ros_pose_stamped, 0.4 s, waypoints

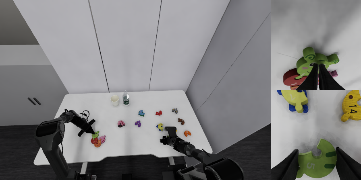R 227 -274 36, 49 0 -87, -5 -100 -3, 49. L 303 270 27, -19 -51 -84, 67 -69 27, 0. Camera -81 -15 880, 69 -4 -72, -5 -100 1
right_pose: {position: {x: 0.2272, y: -0.2740, z: 0.0362}, orientation: {x: -0.967, y: 0.027, z: -0.254, w: 0.007}}
right_gripper: {position: 0.0487}
left_pose: {position: {x: 0.3029, y: 0.2695, z: 0.0265}, orientation: {x: 0.901, y: 0.329, z: -0.182, w: 0.215}}
left_gripper: {position: 0.0000}

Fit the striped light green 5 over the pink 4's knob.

right_pose: {position: {x: 0.2343, y: -0.2041, z: 0.0545}, orientation: {x: -0.951, y: -0.185, z: -0.248, w: -0.011}}
right_gripper: {position: 0.0381}
left_pose: {position: {x: 0.3018, y: 0.2699, z: 0.0226}, orientation: {x: 0.902, y: 0.329, z: -0.183, w: 0.210}}
